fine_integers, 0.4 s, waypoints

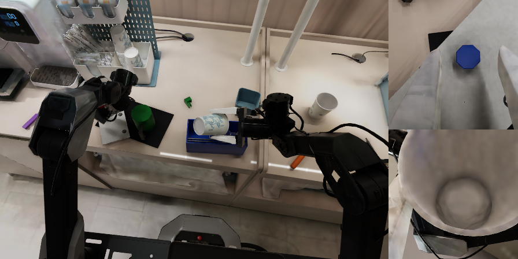R 403 3 147, 12 96 -27, -78 -7 -62, 68. L 452 394 79, 22 61 -77, 94 -34 -1, 39. Camera 69 30 762, 45 4 -89, 10 -100 0
40320,312,14721,-16416,9017,5236,6841,45224,39381,7920,-21573,-15018,-7781,3905

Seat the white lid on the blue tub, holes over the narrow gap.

41549,-2527,15298,-18084,8152,3371,6582,45475,39530,3915,-21670,-15050,-7682,4030
